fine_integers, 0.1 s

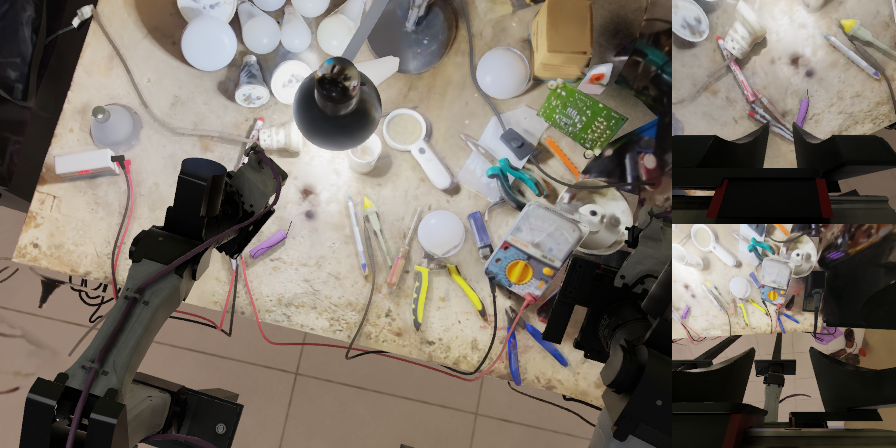R 271 -271 316, 47 0 -88, 1 -100 0, 87. L 308 202 77, 54 -24 -80, -45 -89 -3, 37. Camera 122 0 1154, 20 6 -98, 29 -96 0
27091,-27079,31582,30457,127,7681,8700,30834,20185,7727,27980,-6865,9328,3710

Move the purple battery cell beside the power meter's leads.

27096,-27076,31600,30454,130,7693,8700,29559,16304,6681,26788,-9159,8233,3575
